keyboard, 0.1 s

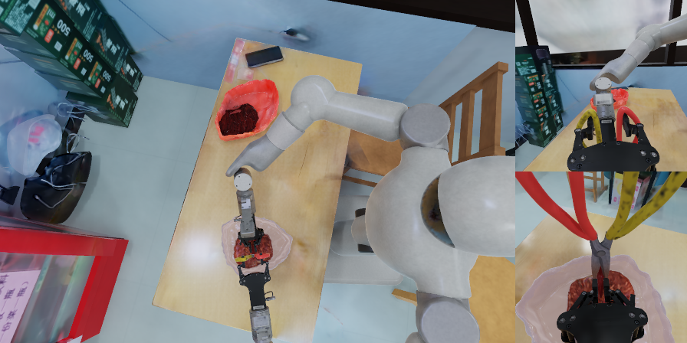R -19 1074 11, 13 50 -86, -99 0 -15, 9. L -17 906 -25, -14 -10 98, 99 -1 14, 45. Camera 1172, 0 97 26, 100 0 0

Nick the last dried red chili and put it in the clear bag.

R> z6 L> x45
